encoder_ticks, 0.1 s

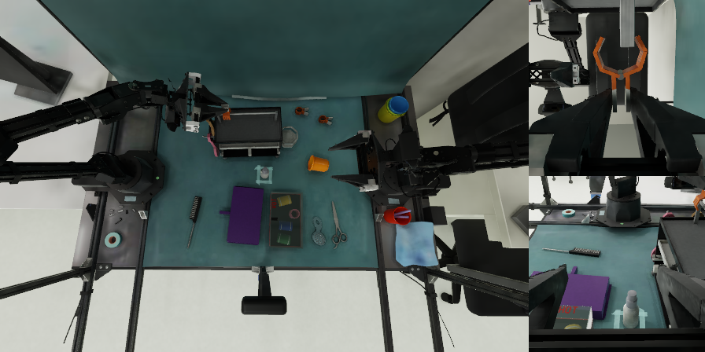R joints 1 -55 70 -2 -9 1, -8 -182 271, -3 99 -11, 100 3 2, 67. L joints 44 -23 47 -88 38 -75, 155 117 257, 4 -94 -35, 100 4 1, 11. Camera -154 5 783, 21 -1 -98, 1 -100 1
2064,1425,2847,2031,1941,2056,67,2545,1789,2586,1044,2483,1194,11

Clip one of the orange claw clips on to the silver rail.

2064,1425,2847,2031,1941,2056,67,2546,1809,2591,1006,2484,1229,0
